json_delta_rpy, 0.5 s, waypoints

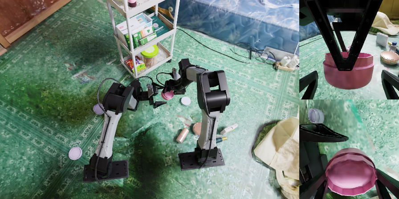R 394 -138 187, 11 48 -87, 2 -88 -48, 71. L 393 -106 163, 1 -99 -11, -100 0 -9, 98. Camera -114 14 1070, 47 -3 -88, -11 -99 -2

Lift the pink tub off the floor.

{"right": {"position": {"x": 0.4, "y": -0.1, "z": 1.6}, "rotation": {"roll": 0.0, "pitch": -0.2, "yaw": 0.2}, "grip": 0.30}, "left": {"position": {"x": 1.0, "y": -13.0, "z": -0.2}, "rotation": {"roll": -0.6, "pitch": -0.8, "yaw": -0.5}}}
